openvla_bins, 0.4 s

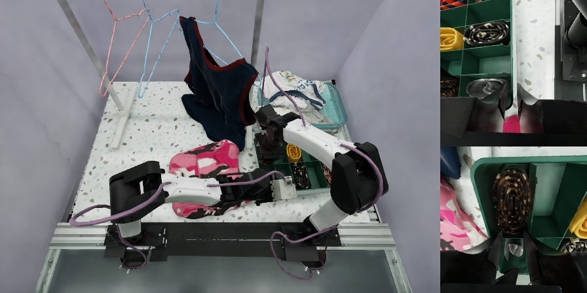R 178 50 862, -1 31 95, 100 -8 4, 38. L 191 161 782, 84 11 53, 8 94 -32, 17. Camera 854, 0 -48 -87

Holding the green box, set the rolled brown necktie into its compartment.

128 130 128 128 128 128 110 129 129 129 128 128 128 47
